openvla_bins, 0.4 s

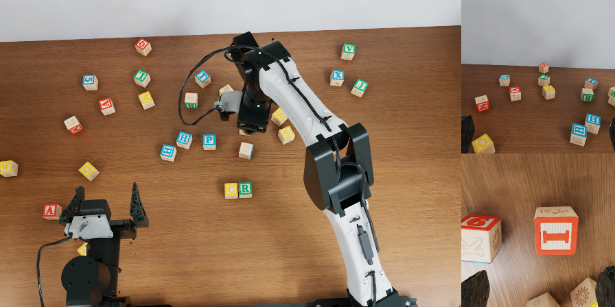R 49 -78 933, -9 38 92, 16 -91 39, 59. L -235 72 743, -5 -91 42, 100 -6 -1, 101. Camera 910, -1 -37 -93

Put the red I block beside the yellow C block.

128 129 128 127 128 129 152 128 128 128 128 128 128 255
